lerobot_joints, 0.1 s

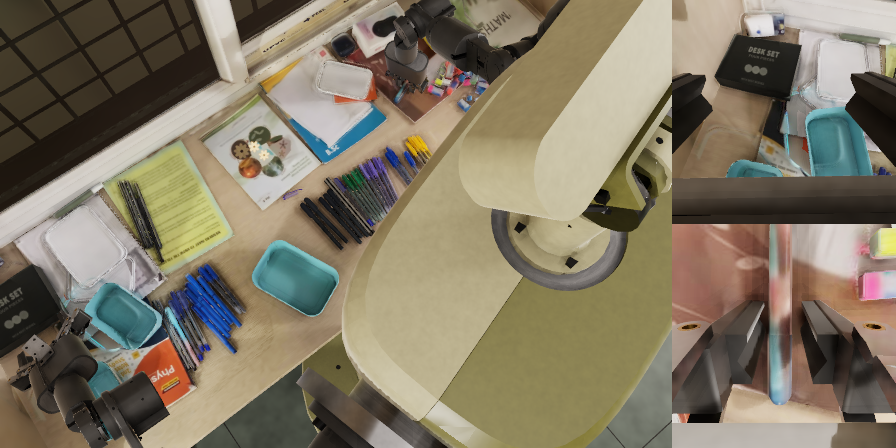R joints -79 87 122 -45 -22 47 63, 433 -528 22, 5 -27 -96, -99 -14 -1, 24. L joints -79 -90 106 -100 19 45 -21, 586 402 253, 72 0 -69, -2 -100 -2, 78. Torso joints 433. Base. Camera 105 186 1287, 19 -24 -95, -79 -61 0
{"right_j1.pos": -78.9, "right_j2.pos": 87.4, "right_j3.pos": 121.9, "right_j4.pos": -45.0, "right_j5.pos": -21.6, "right_j6.pos": 46.8, "right_j7.pos": 63.4, "right_grip.pos": 31, "left_j1.pos": -78.8, "left_j2.pos": -90.4, "left_j3.pos": 105.7, "left_j4.pos": -99.7, "left_j5.pos": 19.3, "left_j6.pos": 44.9, "left_j7.pos": -20.9, "left_grip.pos": 100, "t1.pos": 433.0, "forward.pos": 0.0, "left.pos": 0.0, "turn_left.pos": 0.0}

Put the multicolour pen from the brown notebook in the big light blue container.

{"right_j1.pos": -78.4, "right_j2.pos": 87.3, "right_j3.pos": 121.9, "right_j4.pos": -44.3, "right_j5.pos": -22.0, "right_j6.pos": 46.9, "right_j7.pos": 63.8, "right_grip.pos": 0, "left_j1.pos": -78.8, "left_j2.pos": -90.4, "left_j3.pos": 105.7, "left_j4.pos": -99.7, "left_j5.pos": 19.3, "left_j6.pos": 44.9, "left_j7.pos": -20.9, "left_grip.pos": 100, "t1.pos": 433.0, "forward.pos": -0.2, "left.pos": 0.0, "turn_left.pos": 0.0}
